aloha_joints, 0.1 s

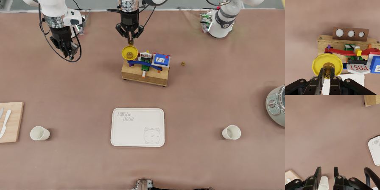R joints 31 -28 0 -141 -18 122 -114, 411 -341 335, 27 -13 -95, 42 91 0, 25. L joints -46 14 -25 -99 21 118 109, 307 -57 305, 24 -3 -97, 9 100 -1, 12. Camera 852 20 1050, -33 -2 -94, -1 100 -2
[-0.795, 0.246, -0.428, -1.725, 0.367, 2.053, 1.895, 0.14, 0.544, -0.489, -0.004, -2.455, -0.306, 2.123, -1.986, 0.29]

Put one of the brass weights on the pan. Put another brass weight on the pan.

[-0.810, 0.292, -0.424, -1.706, 0.412, 2.068, 1.871, 0.00, 0.556, -0.491, -0.021, -2.442, -0.271, 2.096, -2.019, 0.30]
